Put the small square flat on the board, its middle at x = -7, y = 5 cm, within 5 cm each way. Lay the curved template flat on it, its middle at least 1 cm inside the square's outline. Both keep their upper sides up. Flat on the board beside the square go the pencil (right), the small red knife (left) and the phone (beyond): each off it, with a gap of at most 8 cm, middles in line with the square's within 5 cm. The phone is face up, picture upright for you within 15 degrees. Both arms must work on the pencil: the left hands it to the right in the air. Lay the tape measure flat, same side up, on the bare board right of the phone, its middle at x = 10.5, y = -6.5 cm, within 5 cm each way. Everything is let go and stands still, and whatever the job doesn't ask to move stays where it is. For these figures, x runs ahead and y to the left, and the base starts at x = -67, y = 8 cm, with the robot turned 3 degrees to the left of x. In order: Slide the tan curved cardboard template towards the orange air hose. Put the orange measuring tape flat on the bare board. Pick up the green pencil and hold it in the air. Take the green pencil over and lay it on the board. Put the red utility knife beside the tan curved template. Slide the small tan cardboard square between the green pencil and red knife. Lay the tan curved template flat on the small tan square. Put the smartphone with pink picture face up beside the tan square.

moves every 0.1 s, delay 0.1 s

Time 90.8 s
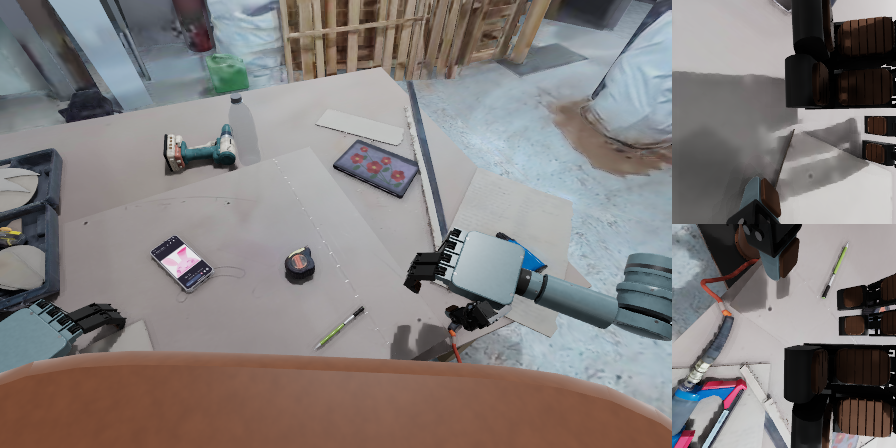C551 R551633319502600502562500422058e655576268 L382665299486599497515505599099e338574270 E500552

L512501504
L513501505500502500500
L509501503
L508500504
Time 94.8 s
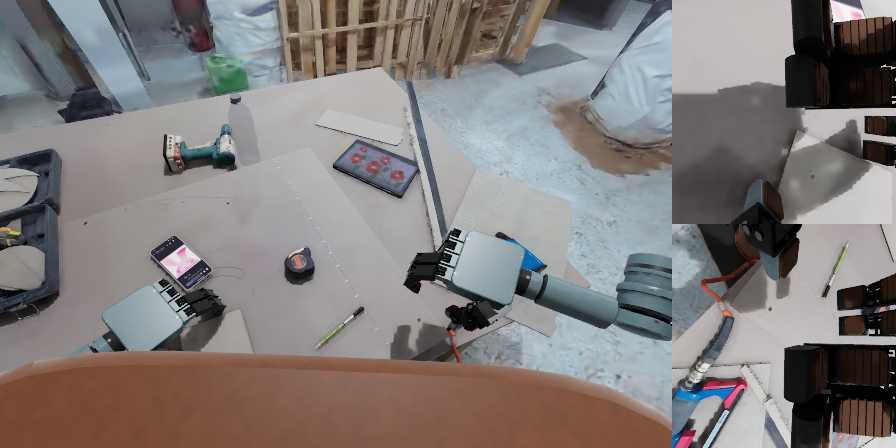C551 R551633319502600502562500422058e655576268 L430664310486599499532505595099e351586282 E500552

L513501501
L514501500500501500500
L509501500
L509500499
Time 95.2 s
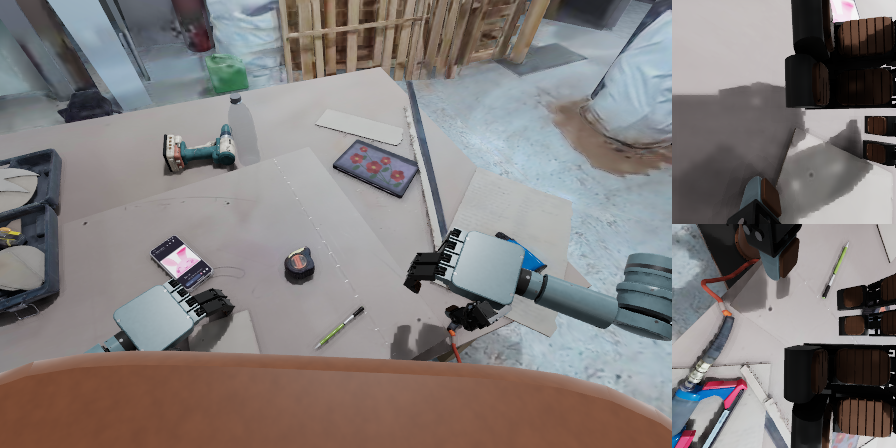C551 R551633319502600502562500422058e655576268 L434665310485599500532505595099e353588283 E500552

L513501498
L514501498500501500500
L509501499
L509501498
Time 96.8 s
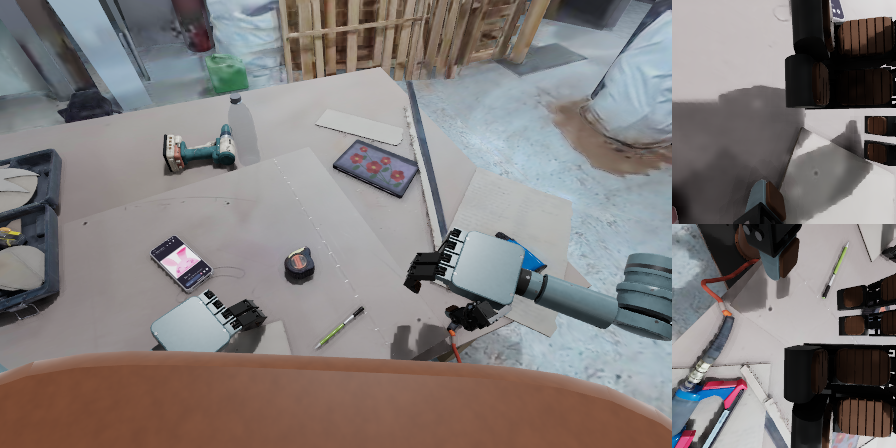C551 R551633319502600502562500422058e655576268 L452664304485599500534505594099e363597284 E500552

L498481501
L501471492500501500460
L506463481500501500460
L505478487500500499481
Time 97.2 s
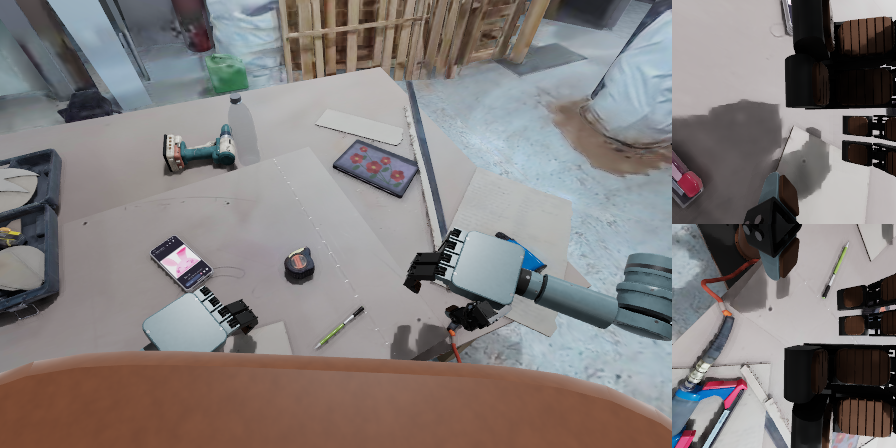C551 R551633319502600502562500422058e655576268 L453652300485599500535505594055e362596285 E500552

L502496497499500499485
hold
hold
L500500500
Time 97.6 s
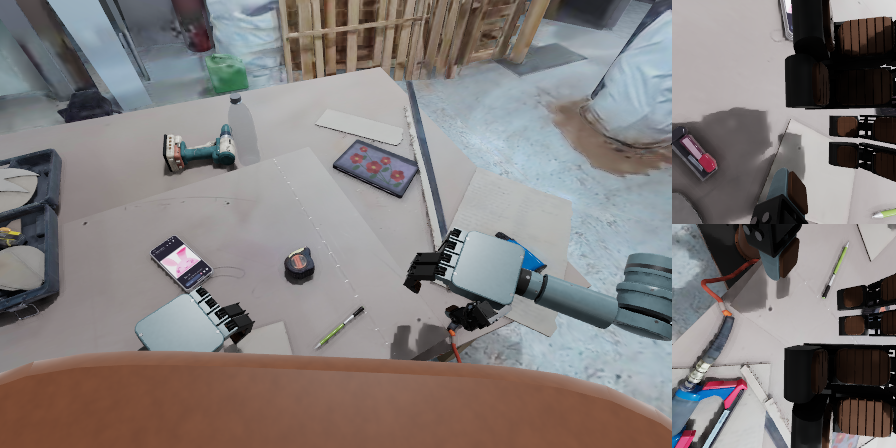C551 R551633319502600502562500422058e655576268 L453651299486599500535505594039e362597284 E500552

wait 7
L500505495501501501500e502504499
L500514480504503501500e509512496
L502519462507506500500e516521491
L506516447509510499500e520526487
L508508441509512495500e521525485
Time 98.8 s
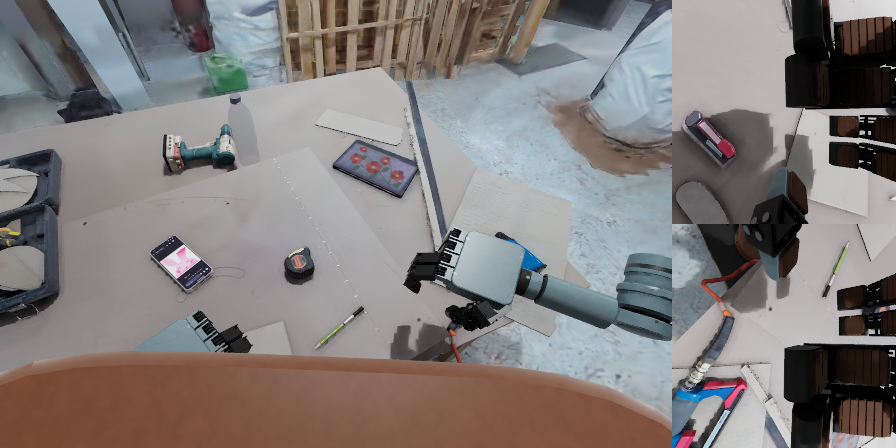C551 R551633319502600502562500422058e655576268 L453656285486598511542496591039e366602281 E500552

L509499446507511492500e518521485
L506497464504507494500e511514489
L503499485501503498500e505506495
L500501498
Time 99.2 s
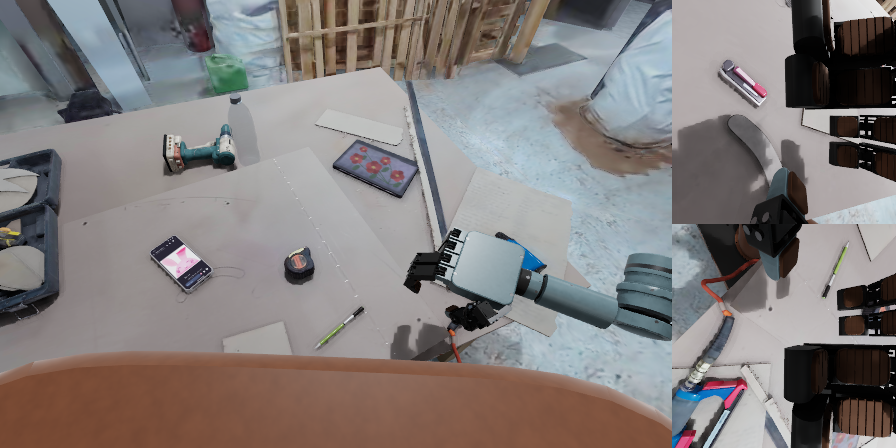C551 R551633319502600502562500422058e655576268 L456656269495598519551486585039e372608277 E500552

hold
hold
hold
L497505500500500500466
L494509500500500500466
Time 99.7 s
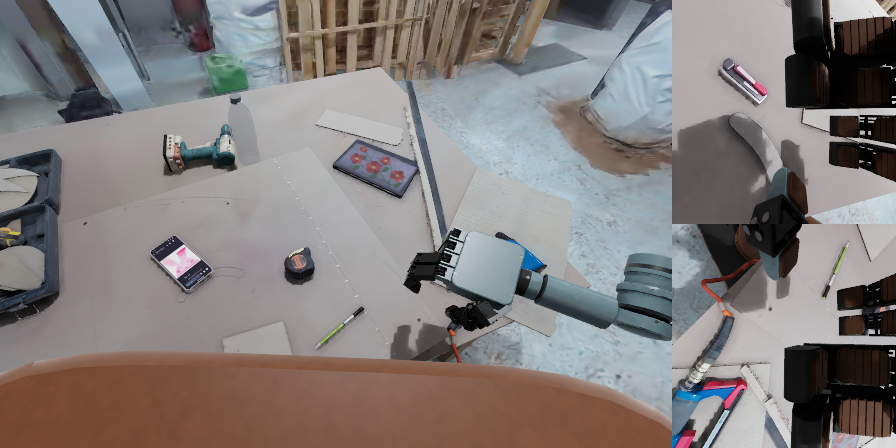C551 R551633319502600502562500422058e655576268 L456656269496598519552486585007e372608277 E500552

L493509501
L494508501
L495507501501501500500
L495507501
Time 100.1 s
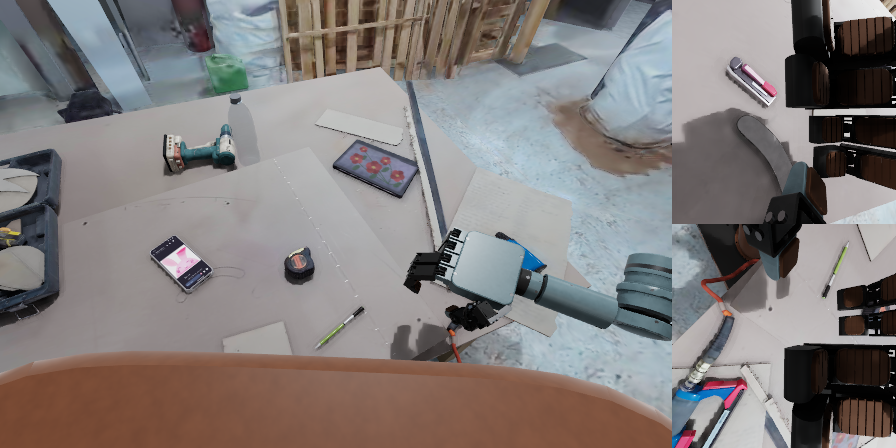C551 R551633319502600502562500422058e655576268 L453659269496598519552486584004e371608277 E500552

L495506501
L496505500
L497505500
L497505501
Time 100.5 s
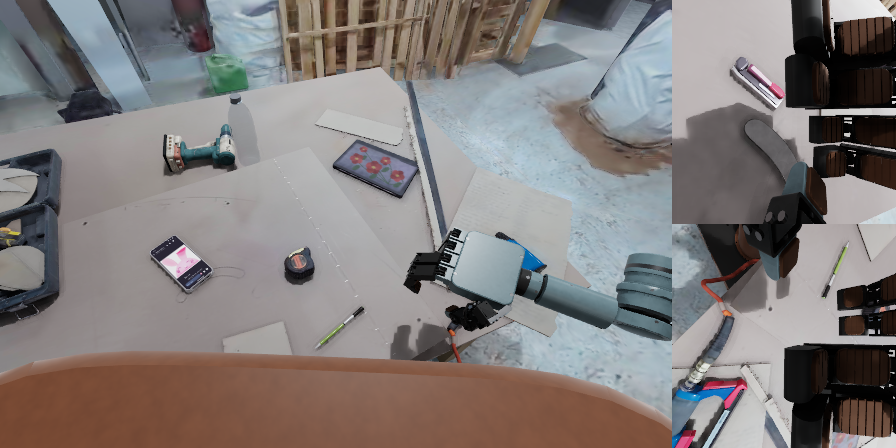C551 R551633319502600502562500422058e655576268 L451661270496598520552485584004e370608277 E500552

L497505501
L497504500
L497504500
L498504500500501500500
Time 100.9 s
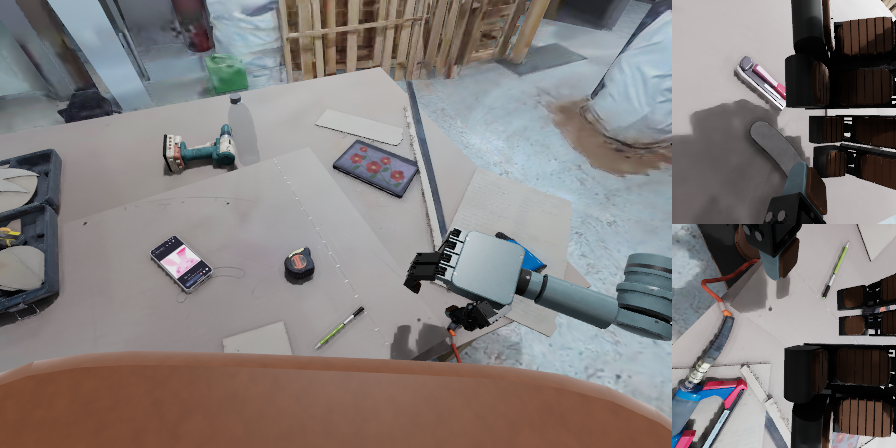C551 R551633319502600502562500422058e655576268 L450663270496598520552485584004e370608276 E500552

L498503500
L498502501
L499503501
L499503500
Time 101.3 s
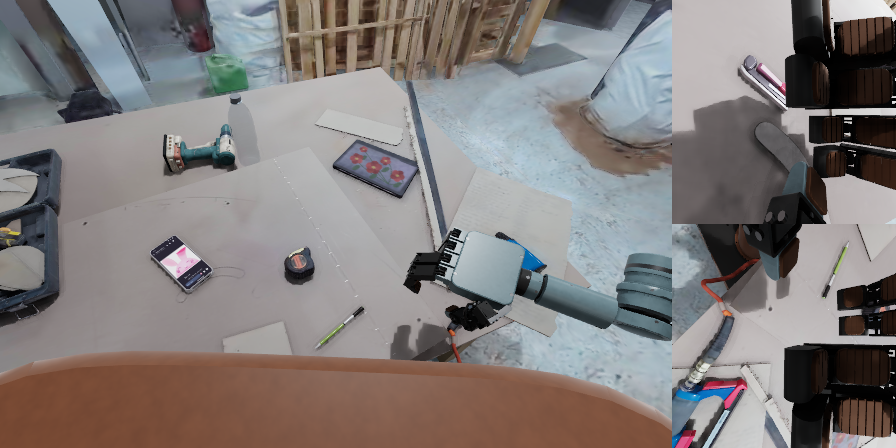C551 R551633319502600502562500422058e655576268 L449664270496598519553485584004e370608276 E500552

L499503500
L499503500
L499503500
L499503500
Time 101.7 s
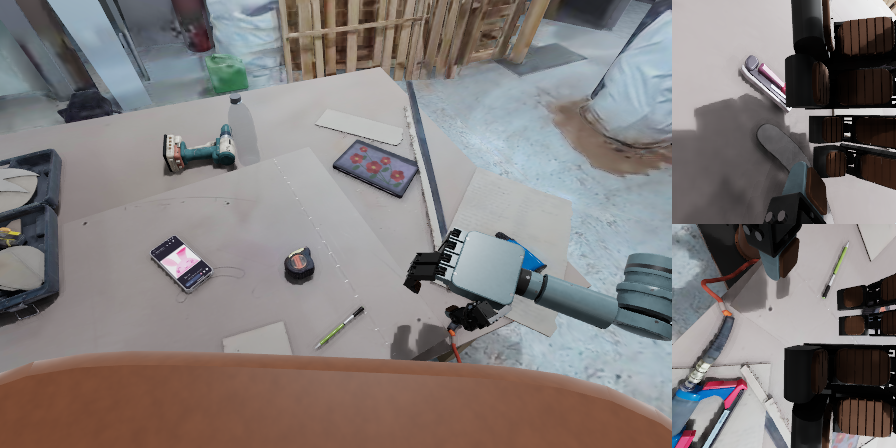C551 R551633319502600502562500422058e655576268 L449665270496598520553485583004e370608276 E500552

L499503500
L499503500
L499503500
L499503500
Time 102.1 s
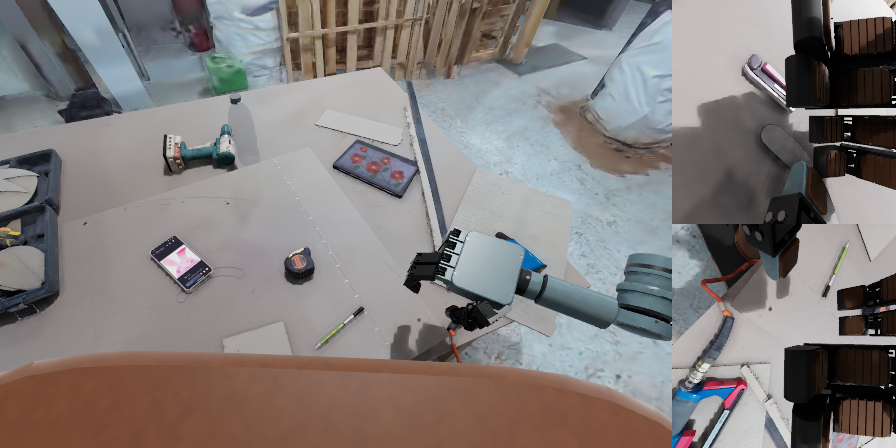C551 R551633319502600502562500422058e655576268 L448665270496598520553485583004e370608276 E500552

hold
hold
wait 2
L500502500
L500502501
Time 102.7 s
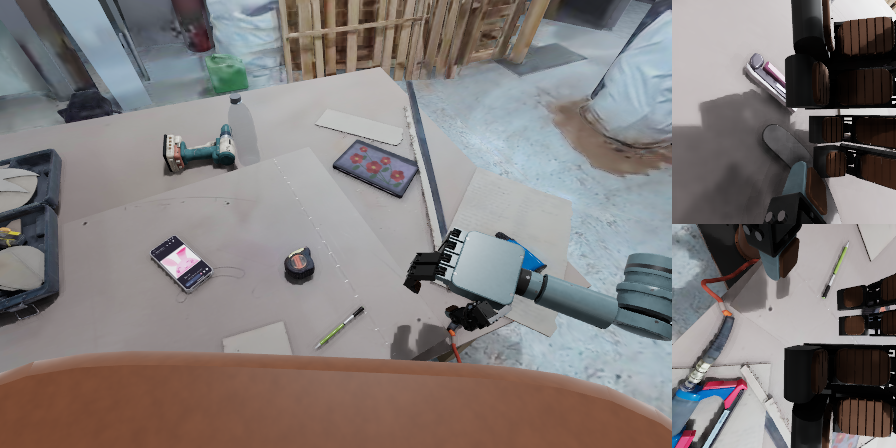C551 R551633319502600502562500422058e655576268 L448666270496598520553485583004e370608276 E500552

L500502500
L500503500
L500503500
L500503500
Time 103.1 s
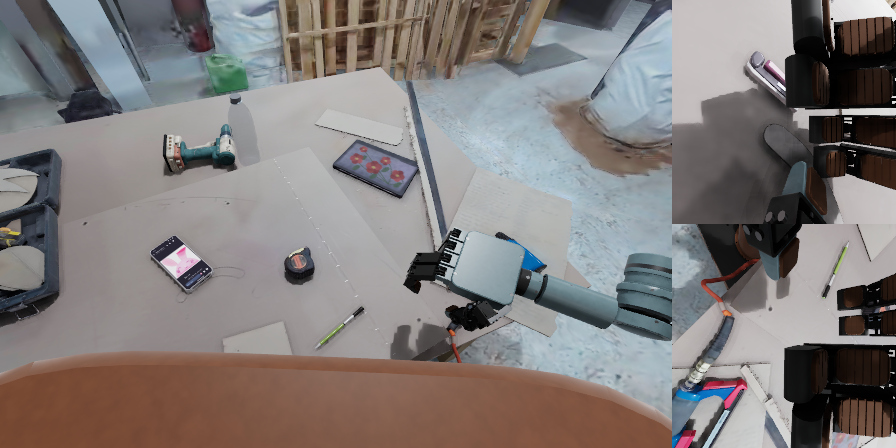C551 R551633319502600502562500422058e655576268 L448667270496598520553485583004e370608276 E500552

L500503501
L500503501
L500503500
L500503500
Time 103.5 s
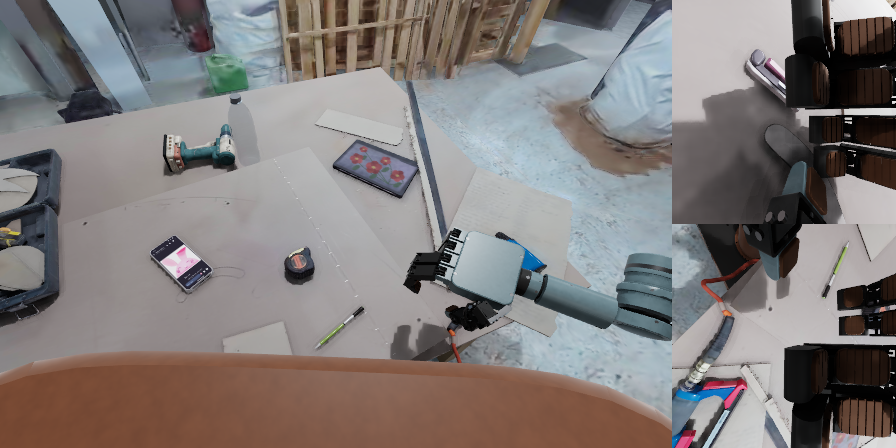C551 R551633319502600502562500422058e655576268 L448667270496598520553485583004e370608276 E500552

L500503500
L500503500
L500503500
L500500500
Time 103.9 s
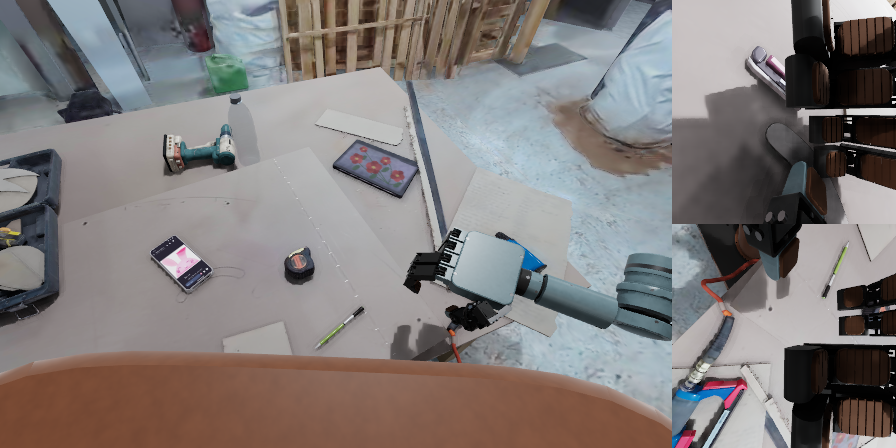C551 R551633319502600502562500422058e655576268 L448668270497598520553485584004e371609275 E500552

L500500500
hold
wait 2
L504501496
L508501492
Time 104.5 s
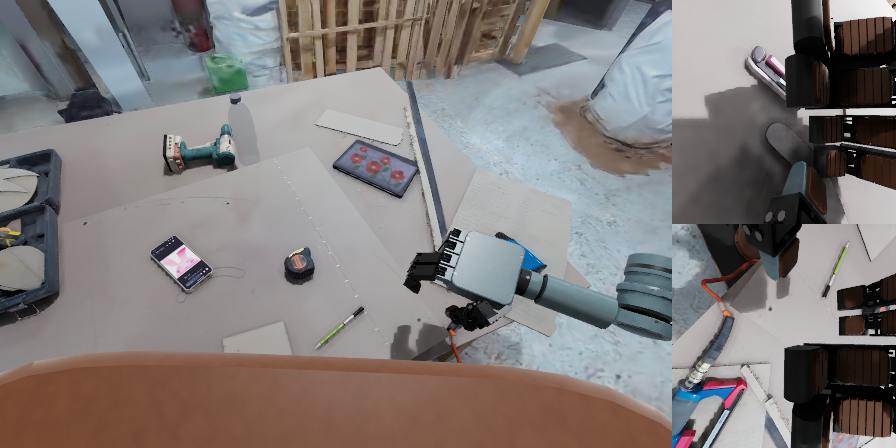C551 R551633319502600502562500422058e655576268 L449668270496598520553485584004e371609275 E500552

L509501490
L509501490
L505492495
L501483499
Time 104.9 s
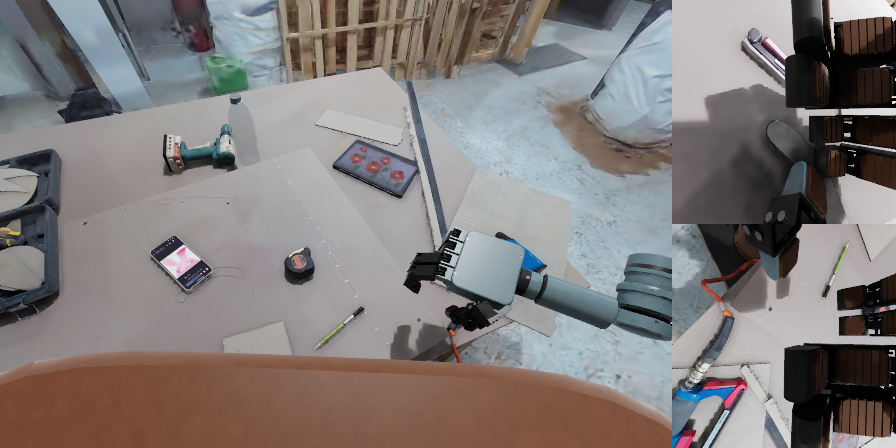C551 R551633319502600502562500422058e655576268 L452667266496598520553485584004e372610274 E500552

L500470500499500500538
L500461500499500500538
L500477500499500499515
L500495501
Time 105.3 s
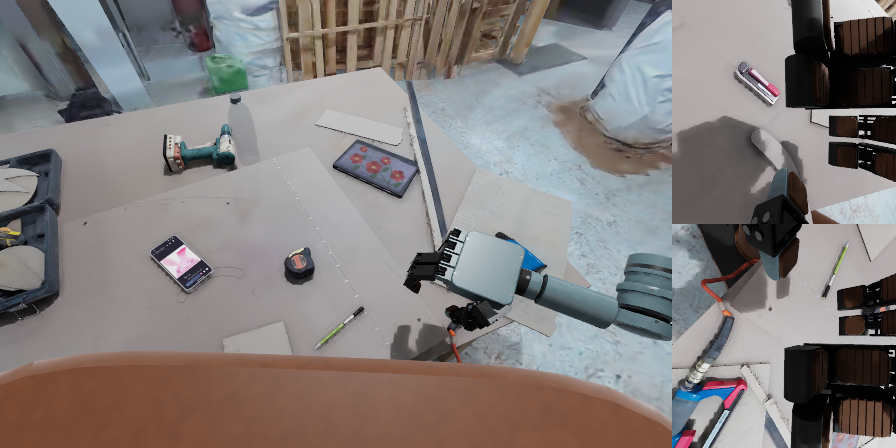C551 R551633319502600502562500422058e655576268 L452654266497598519553486584039e370607276 E500552

hold
hold
L500500500
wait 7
L512501493501506501500e509501507
L535502478503520504500e528500523
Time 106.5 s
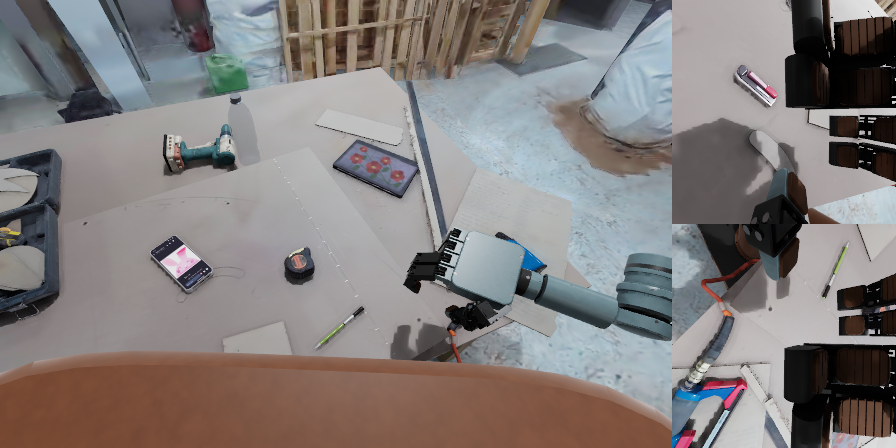C551 R551633319502600502562500422058e655576268 L453654265496598520555486582039e371607278 E500552

L545502466506530506500e542495534
L531501473506525505500e535494527
L512500489502511501500e514496512
L503500500
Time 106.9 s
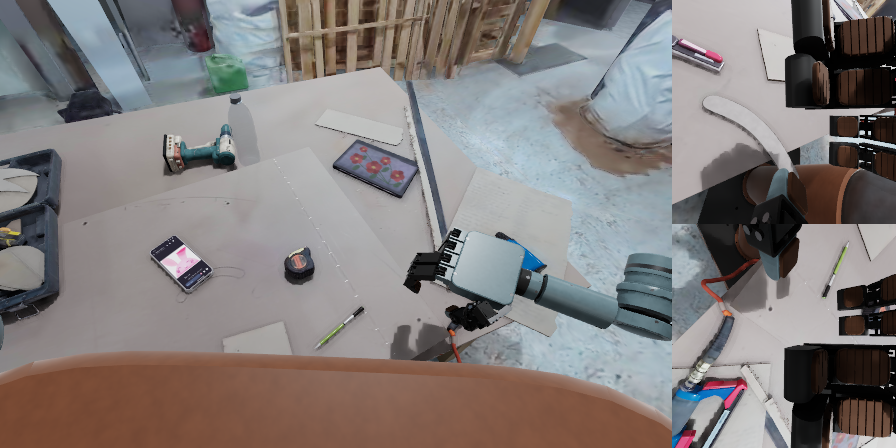C551 R551633318502600502562500422058e655576268 L467655254497596527580486558039e383605287 E500552

hold
hold
hold
L498507500
L496512501
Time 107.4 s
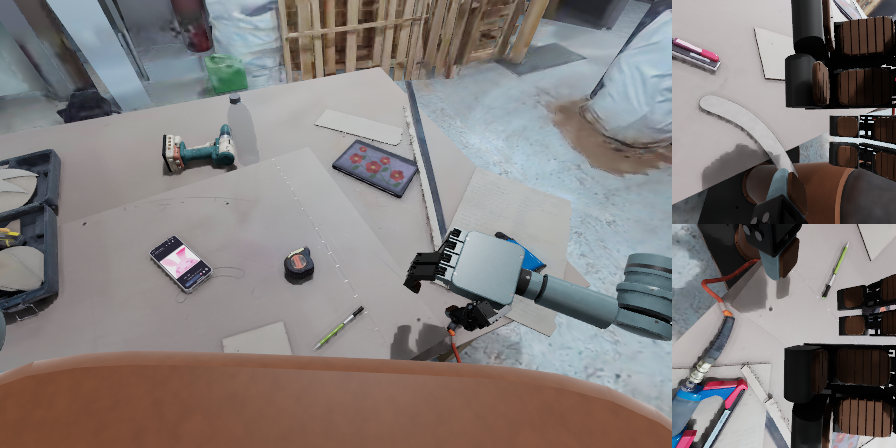C551 R551633319502600502562500422058e655576268 L466656254498596527581486558039e383605287 E500552

L496513501501501501500
L496514501
L496514502
L496513501
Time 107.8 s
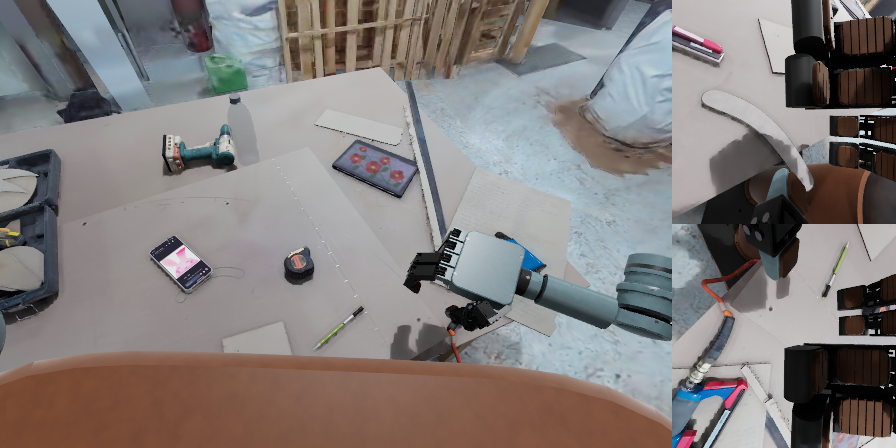C551 R551633319502600502562500422058e655576268 L465661255497596528581486557039e383606287 E500552

L497513501
L498514500
L499511500
L501507501500501500491
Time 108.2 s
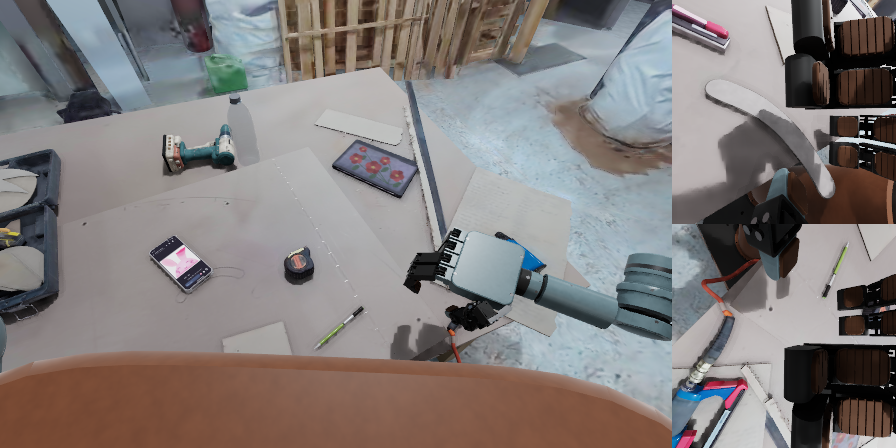C551 R551633319502600502562500422058e655576268 L464666255497596528581486557039e384607285 E500552

L502506502500501500491
L502506502501500500489
L502506502501500500492
L501504502500500500488
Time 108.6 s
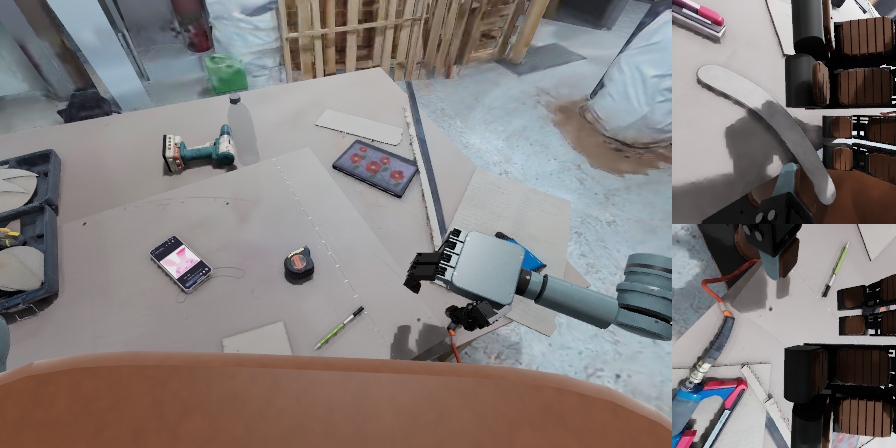C551 R551633319502600502562500422058e655576268 L465668255498596527582486556022e385608285 E500552

L501502500500500500490
hold
hold
hold
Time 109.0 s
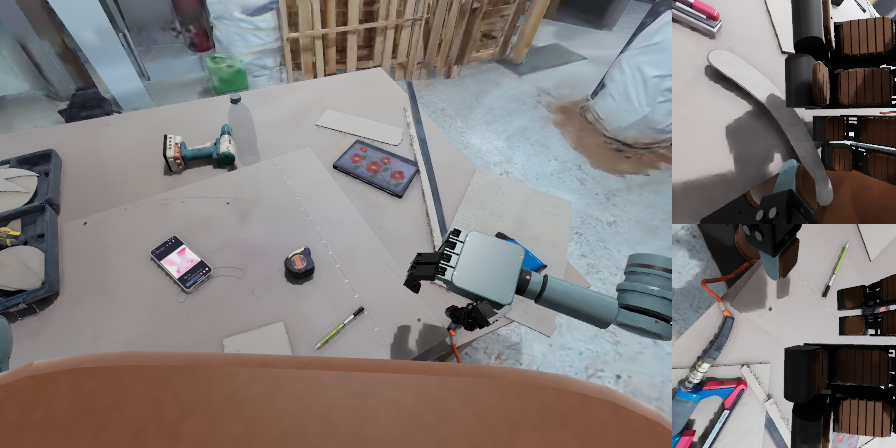C551 R551633319502600502562500422058e655576268 L465668255498596528582485556014e385607285 E500552

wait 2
L499491501
L499481501
L500479509
L500479517
